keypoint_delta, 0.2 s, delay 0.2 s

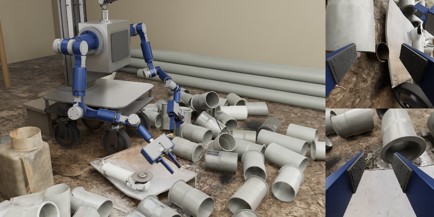R 60 830 1421, 65 58 -48, -70 23 -68, 43. L 72 816 1845, -8 63 -77, -47 -71 -53, 69. Camera 967, 0 34 94, 100 0 0

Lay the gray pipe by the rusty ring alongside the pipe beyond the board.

R500500500 L461545529527480492505473471
